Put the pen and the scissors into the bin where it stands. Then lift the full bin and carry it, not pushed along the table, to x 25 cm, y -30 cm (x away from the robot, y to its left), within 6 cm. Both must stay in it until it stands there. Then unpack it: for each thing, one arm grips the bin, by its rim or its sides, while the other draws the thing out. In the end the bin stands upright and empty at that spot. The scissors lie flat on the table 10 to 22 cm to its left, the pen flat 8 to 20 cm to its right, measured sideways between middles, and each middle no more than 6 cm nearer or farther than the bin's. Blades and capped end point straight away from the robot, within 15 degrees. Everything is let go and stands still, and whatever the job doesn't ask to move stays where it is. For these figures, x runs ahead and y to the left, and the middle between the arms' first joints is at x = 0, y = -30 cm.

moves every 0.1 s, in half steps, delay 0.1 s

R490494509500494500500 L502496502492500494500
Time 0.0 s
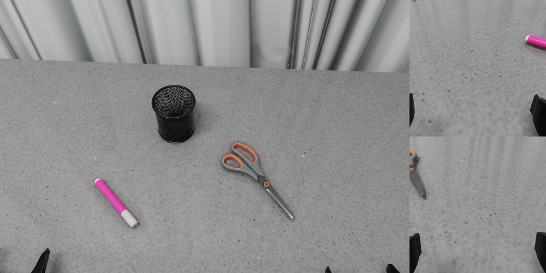C555 R559658290491532594599493511100 L418660301509534594599507488100

R479488517500490502500 L504494504485498491500
R456474538502480504500 L513484513467494478490
R437458557506472506500 L519472523456492468490
R416444575510466505500 L530466536446486461479
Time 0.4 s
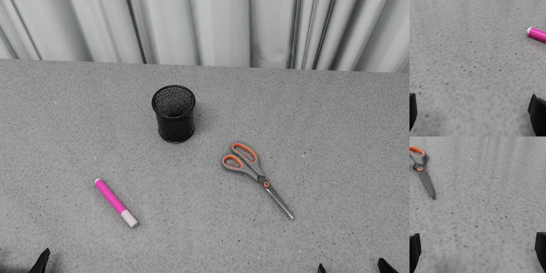C555 R554658293482534592598496521100 L419660302510548587599499490091

R406432585516464507500 L534470544442480459483
R395432594521466509500 L545478554438474461475
R389436598523468511500 L551482557436470463483
R385440600527472513500 L557488561436464469477
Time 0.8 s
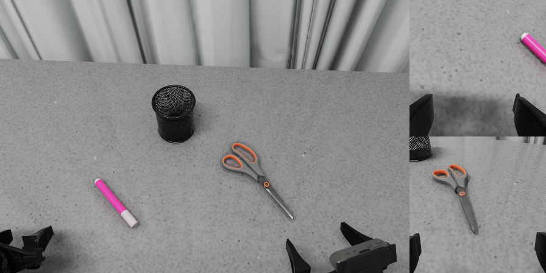C555 R538652306462530588592498540100 L426655310514573567597476506059

R383442602529474512500 L565490563436462473484
R381446600535476514500 L577496560439456475486
R379448597537478516500 L581498558439450479493
R378450587541482518500 L583500550443448483500
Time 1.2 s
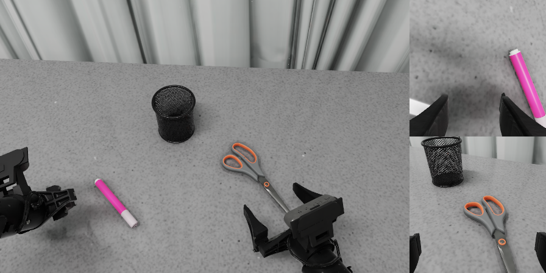C555 R520650322450519584586498552100 L438655324512590542588471537038

R382450580543484518500 L582500544445448487500
R409452563539490518500 L563498525456458492500
R436452545533494516500 L546494508466468496500
R465450524525496513500 L519488489478480499500
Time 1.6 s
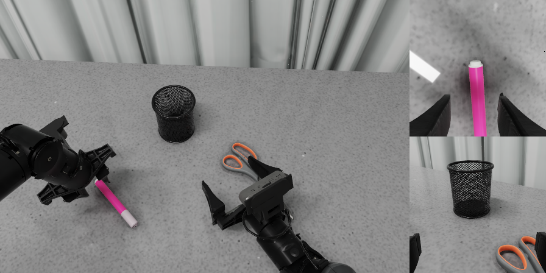C555 R503651334442505582581495558100 L450658335510597522574478563038

R485448511521498511500 L505482478486490501500
R496446502517500509500 L497478472492496500500
R498446500516500507500 L495476472
R498446500514500507500 L493476472
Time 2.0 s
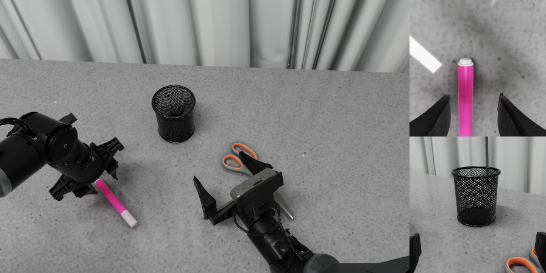C555 R502651335442503581581494558100 L451659336510598519572480567038

R498446500514500507500 L493476472
R500452500512500507500 L495478476
R500464500510500505500 L497482482
R500480500506500504500 L497492490
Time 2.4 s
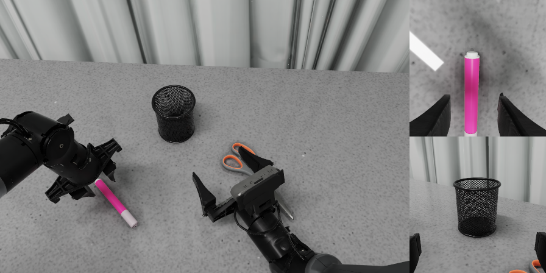C555 R501646335442497581581493558100 L451656333509598517572481567038

R500490500 L498498494
R502494500
R502494500
R500494500
R500496500
R500496500
R500496500
R500496498
R500496500
R500496500
R500496500
R498496498
R500496498
R500496500
R500496500
R500496500
R500494500 L494506508
R500494500 L489510517500498500500
R500496498 L482524529498496500500
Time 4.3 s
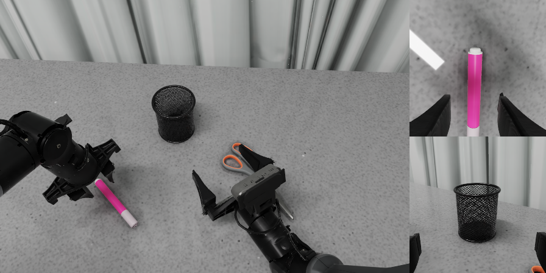C555 R501645335442497581581493558100 L450656333509598517571481568038

R500496500 L478536539496496502500
R500494500 L482544537494498502500
R500494500 L490544531492500504500
R500494498 L499536522492500504500
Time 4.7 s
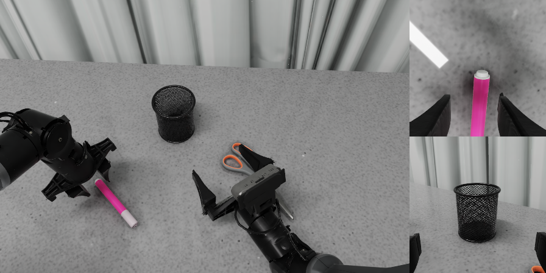C555 R501645335442497581581493558100 L446663337507599512570487571038

R500494500 L503530518492500502500
R500494500 L501520514
R500496500 L501512510496500502500
R500496498 L500504508
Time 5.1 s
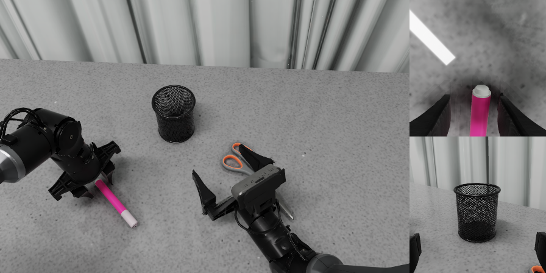C555 R501645335442497581581493558100 L447668338505600507570491571038

R500494500 L500500508
R500494500 L498498506
R500496500 L498496506
R500496500 L498496504
R500494500 L498498504
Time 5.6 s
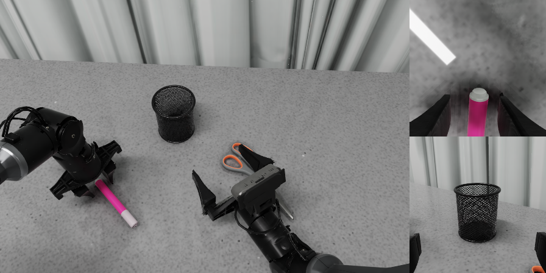C555 R501645335441497581581493558100 L447668338505600508570491571038

R500494500 L498498504
R500496500
R500496500
R500494500
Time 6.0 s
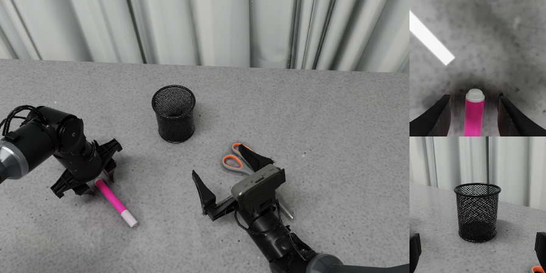C555 R501645335441497581581493558100 L447667339505600508570490571038

R500494500
R500496500
R500496500
R500494500
R500494500
R500496500
R500494500
R500494500
R500494500
R500496500
R500496500
R500496500
R500494500
R500494500
R502496500
R502496500 L500500500500500500462
R502496500 L500500500500500500462
R500496498 L500500500500500500476
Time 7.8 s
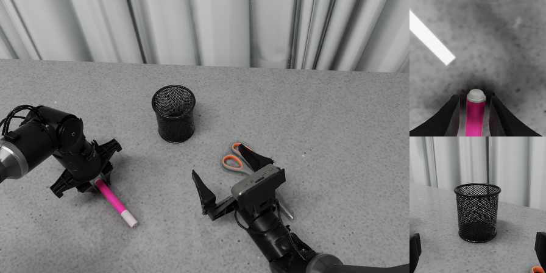C555 R501645335441496581581493558100 L447667339505600508570491571015

R500496498 L500500500500500500485
R500496500 L500500500500500500486
R502496500 L500500500500500500486
R502496500 L500492500
R500496500 L500484500
R500496500 L505460510506502500490
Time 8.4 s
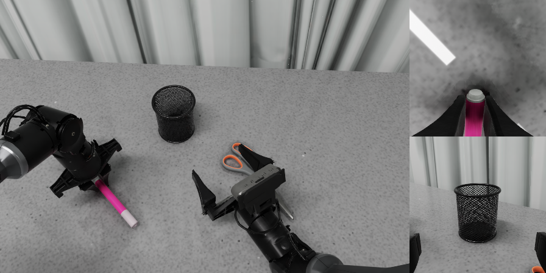C555 R501645335441496581581493558100 L447667339505600507570491571014

R500494500 L509438518512504499490
R500494500 L522410543526508503490
R500496500 L535390564540510506490
R500496500 L548374582553512509490
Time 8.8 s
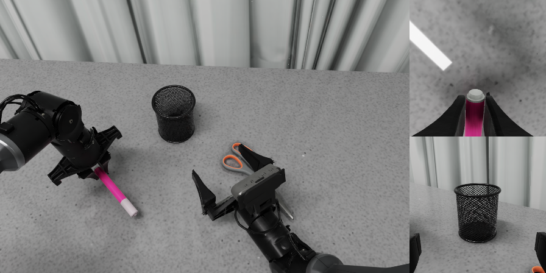C555 R501645335441496581581493558100 L449655345504598517573486567014

R500494500 L553364591561512513490
R502494500 L555360593565514517490
R502494500 L555360595567512518490
R500494500 L557354593569512520490
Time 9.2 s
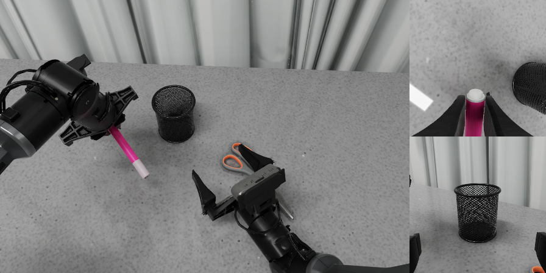C555 R501645335441496581581493558100 L459635360499588547580473554014

R500496498 L559348593573510522490
R500496500 L559352589576508528490
R502494500 L557356587578508532490
R502494500 L554386581574508540490
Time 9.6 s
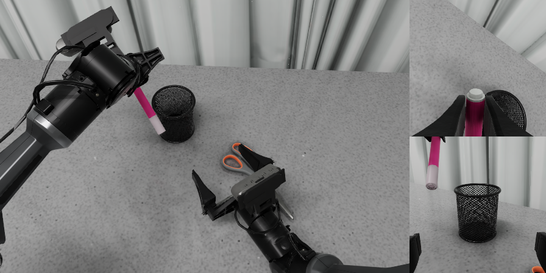C555 R501645335441496581581493558100 L469617374490567574587470539014

R500494498 L554408575572508544490
R500496498 L547432560560508537490
R500496498 L538444546550510529490
R500494500 L523442525535508516490
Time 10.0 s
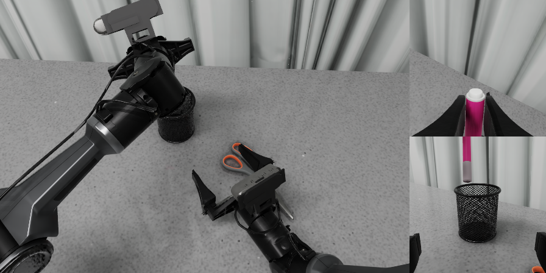C555 R501645335441496581581493558100 L476615385480544588594482530014

R500494500 L511436511528508507490
R500494500 L504436502522506501490
R500496500 L504434500520506499490
R500496500 L502436498520506501490
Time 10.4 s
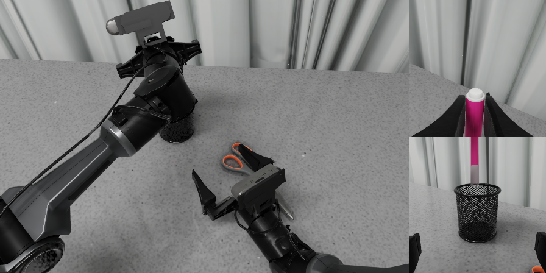C555 R501645335441496581581493558100 L477615386479540589594484529014

R500494500 L502436498520506501490
R500494500 L502444498516506501490
R500496500 L500460496510504499490
R502496500 L500480498
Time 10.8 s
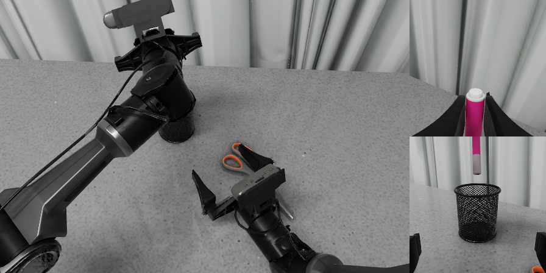C555 R501645335441496581581493558100 L478608386482534592595482526014

R502494500 L500492500
R500494500
R500496500
R500496500
R500494500
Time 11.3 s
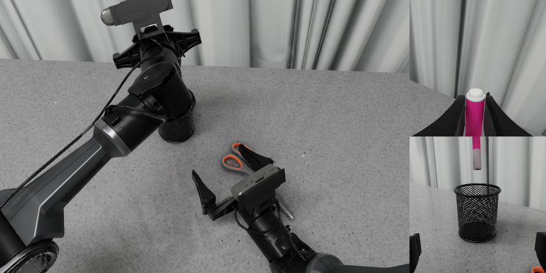C555 R501645335441496581581493558100 L478607386482533593595481525014

R500494500
R500496500
R500496500
R500494498
R500494498
R500496500
R500496500
R500494500
R500494500
R500494500
R500496500
R500496500 L502508496
R502494500 L506516494
R502494500 L509540489
R500496500 L511560487
R500496498 L509578489
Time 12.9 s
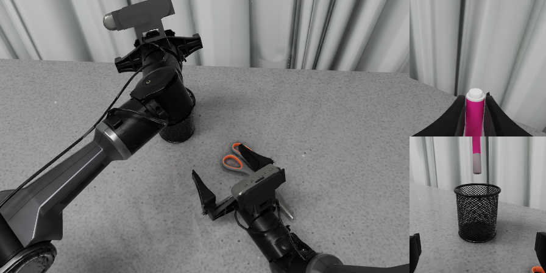C555 R501645335441496581581493558100 L479612385482533593595482525014

R500494498 L506584494
R500494500 L502580494
R500496500 L498574494
R500496500 L494564494
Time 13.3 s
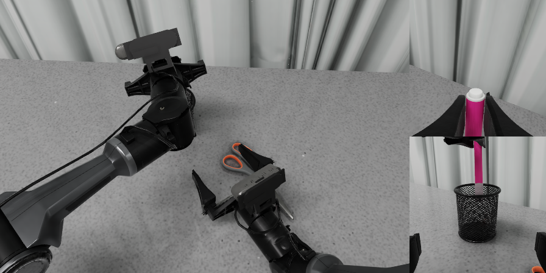C555 R501645335441496581581493558100 L481626384484534593596481523014

R500494500 L492560494502494502490
R500494500 L490554495502492502490
R500494500 L490552495500492504490
R500496500 L488544495500492504490
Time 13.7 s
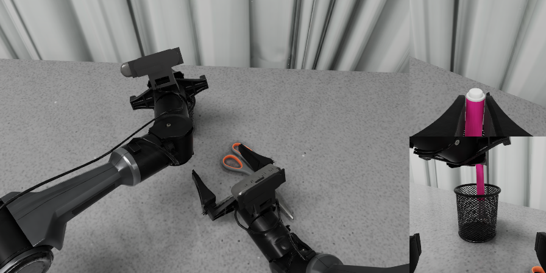C555 R501645335441496581581493558100 L482633384486533593595480522014

R500496500 L486534495498492504490
R500494500 L484522495500490504490
R500494500 L482516495500490504490
R500496500 L482514495500490506490
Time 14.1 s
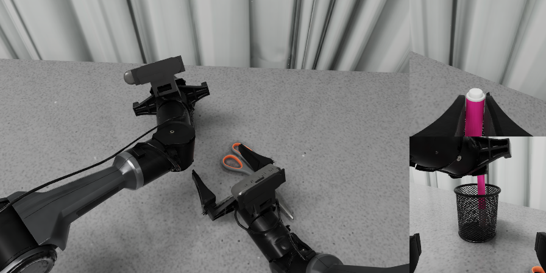C555 R501645335441496581581493558100 L483636384487533594595479521014

R500496500 L482514495498490506490
R500496500 L480512495498490506490
R500496500 L480512495498490506490
R500494500 L480510495498490504490
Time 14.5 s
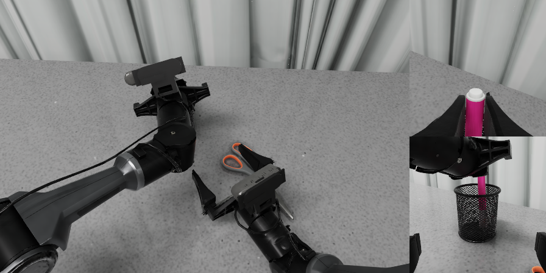C555 R501645335441496581581493558100 L482636384486533593596480522014

R500494500 L484508497500492504490
R500494500 L490504499
R500496500 L496502498
R500496500
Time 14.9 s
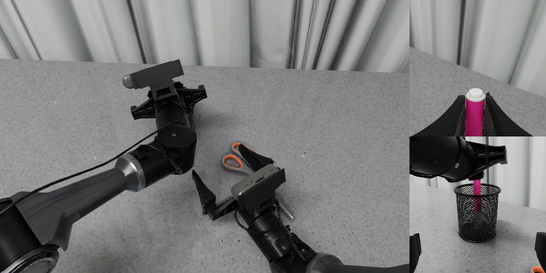C555 R501645335441496581581493558100 L480638383482533593595482525014

R500494500
R500494500
R500494500
R500496500
R500496500
R500494500
R500494500
R500494500
R500496500
R500496500
R500494500
R500494500
R500496500
R500496500
R500494500 L500500500500500500518
R500494500 L500500500500500500518
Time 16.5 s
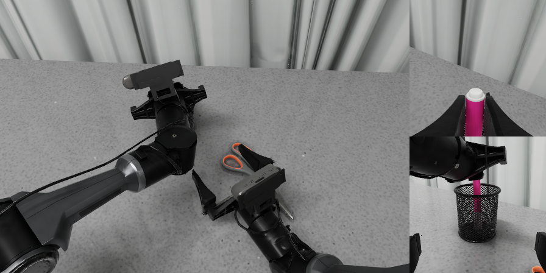C555 R501645335441496581581493558100 L480638383482532593595482525017

R500496500 L500500500500500500514
R500496500
R500494500
R500494500
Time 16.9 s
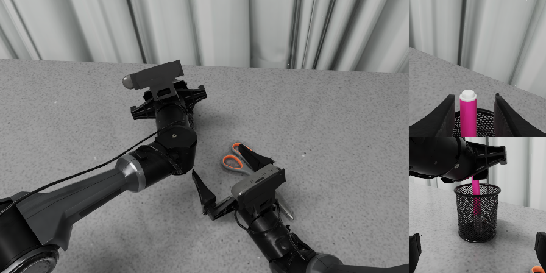C555 R501645335442496581581493558100 L480638383482532593595482525031

R500496500
R502500504498502496500 L501492490
R504504508491504490500 L505484480
R511516517479510477500 L508470458498502500500
R515536525462512466500 L509456439496504498500
R521566527443512453500 L497460436486518501500
R527584523431510448500 L485470441478530501500
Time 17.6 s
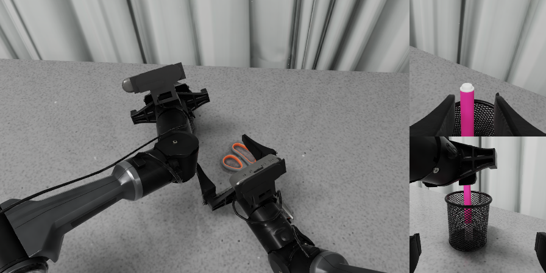C555 R503642340447505584584488553100 L481632375484534593596482523031

R537588514427506448500 L471492445470550502517
R542586506423502450500 L467508448468566500517
R548584495419494454500 L463522444476574497526
R549580483418486458500 L469526436486576493518
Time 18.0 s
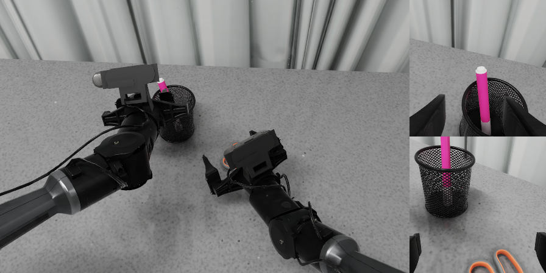C555 R509648345456540581583484553100 L473630364509549587599486498055

R549576471418478466500 L478530425501572486525
R548574461418472470500 L486528421513568481517
R534570454425472480500 L502526426517556477523
R515562445441478489500 L509514443521540479515
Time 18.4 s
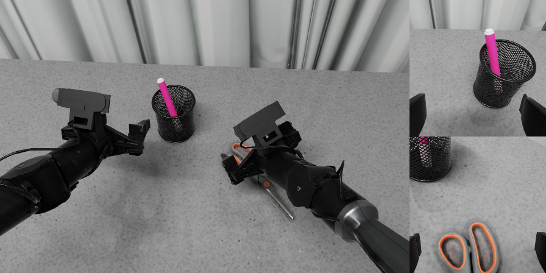C555 R518652348460566564578488562100 L463636349537547580593485466087

R509554441448480493500 L505512442531532476508
R501546442456484496500 L491510434543522472506
R497542442460486498500 L478508429552514469505
R493540440464488500500 L470496433559504473500
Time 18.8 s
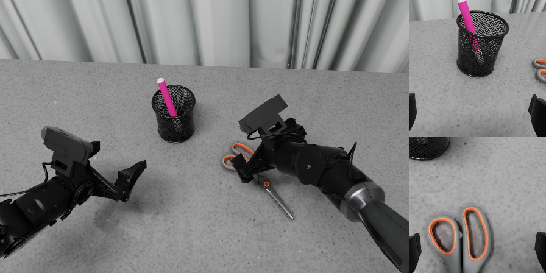C555 R521653348460571557575490566100 L461645334552537577584489448098

R491538440464488500500 L465482440561496475500
R491538440464490500500 L464470460553488477500
R491538442464490500500 L467462478545484480500
R491536444468490502500 L474456501533484480500
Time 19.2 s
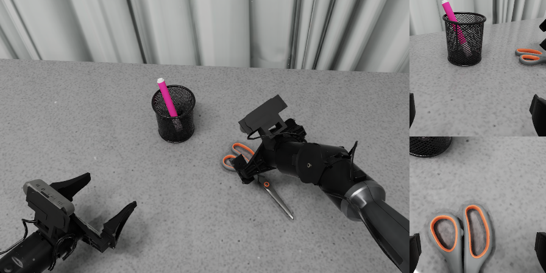C555 R520654347459573555574491567100 L458649321557519580581499442098

R493532450472492501500 L477456517523484481500
R494530456474492499500 L481460523517486481500
R494526460478492499500 L483462525515486481500
R494522466482492499500 L483464525515486481500
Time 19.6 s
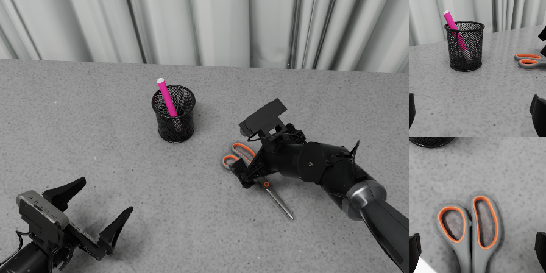C555 R520655344458576549573497568100 L457648320557515581582501442098

R497516474486494499500 L483464525513486481500
R497512480490496499500 L485466521513488483500
R497508488494498498500 L489468517511492485500
R500504494 L495470512511494489500
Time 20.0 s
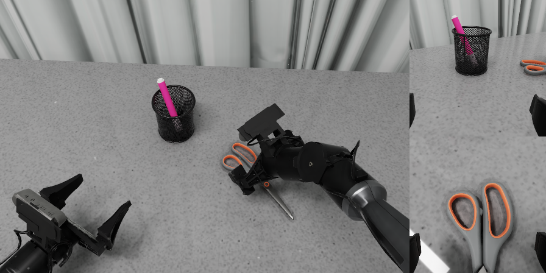C555 R520657341457579544572500570100 L456646323553511584584498446098

R500502496 L496474506512498491500
L500478504508498494500
L502484502506500496500
L504492500
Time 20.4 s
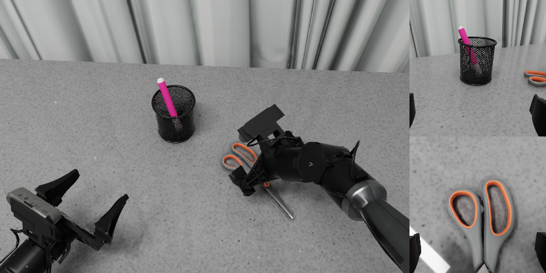C555 R520657341457579544572500570100 L455644324552507585585497448098

L504494500
L504496500
hold
hold
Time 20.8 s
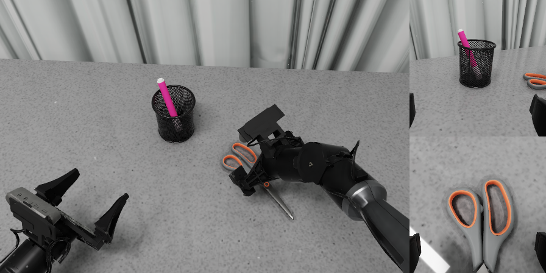C555 R520657341458579544572500569100 L455643324552505585585497448098

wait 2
R494504508
R491508517
R482518533500498502500
R474524547
R473528550
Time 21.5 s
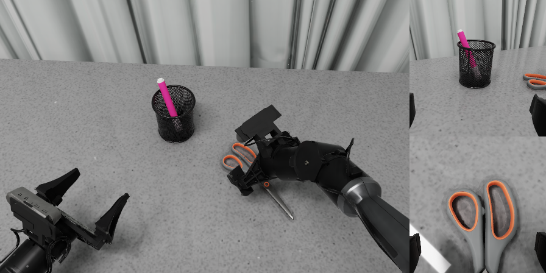C555 R518660343457580542572501570100 L455643324552506585585497448098

R474528543
R480524535
R484518529506500502500
R487508525506500502500
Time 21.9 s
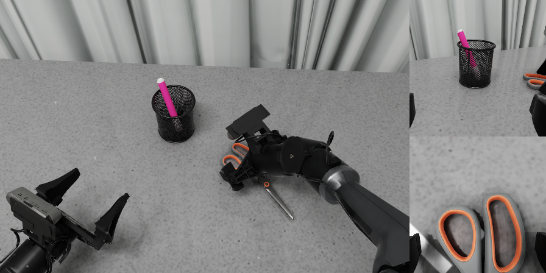C555 R515666347457580541571502570100 L455643324552506585585497448098

R489500521506500502500
R493498514
R495498512
R495498510
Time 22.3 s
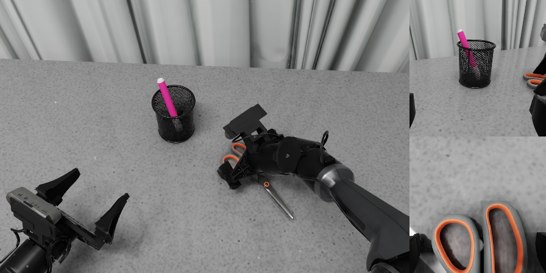C555 R515667349457580543571501570100 L455643324552506585585497448098

R497498510
R496498508
R496498506
R498498504
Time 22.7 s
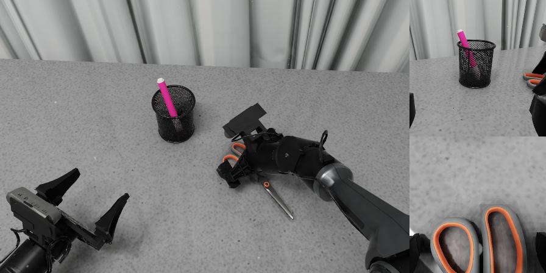C555 R514667349457579543571501570100 L455643324552506585585497448098

hold
hold
hold
hold
R500498500500500500460
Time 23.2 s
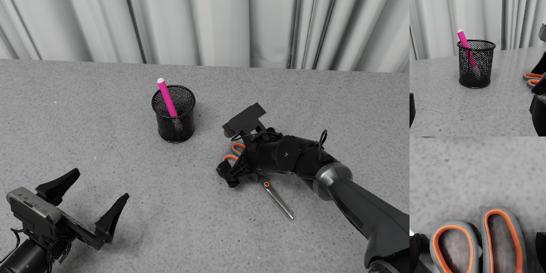C555 R514667350457579543571501570100 L455643324552506585585497448098

R500498500500500500460
R500498500500500500474
R500498500500500500484
R500500500500500500484
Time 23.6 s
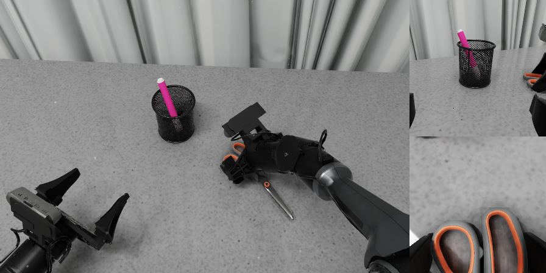C555 R514667350457579543571501570077 L455643324552506585585497448098

R500500500500500500484
R500490500
R500482500
R496456508504500502490
R493432514508498504490
R482398537521498509490
R471370556533498516490
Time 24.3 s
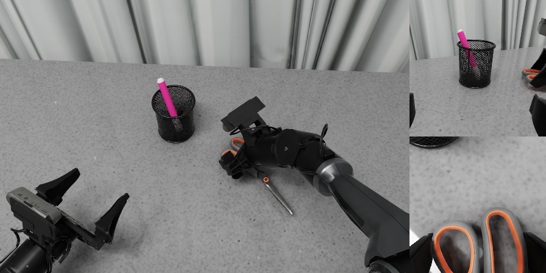C555 R512660352455577544571500571077 L455643324552506585585497448098

R462350574547502524490
R454340585558504529490
R453330589570510530490
R451326589576516530490
